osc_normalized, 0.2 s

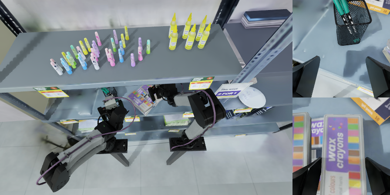R 342 -46 68, 65 58 -49, 65 -76 -3, 80. L 216 222 95, 89 35 -28, 37 -93 0, 86. Camera -199 15 880, 52 -1 -85, -3 -100 -1

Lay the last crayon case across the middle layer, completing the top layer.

[-0.001, -0.002, -0.003, -0.007, 0.008, 0.004, -0.50, 0.000, 0.000, 0.000, 0.000, 0.000, 0.000, -1.00]
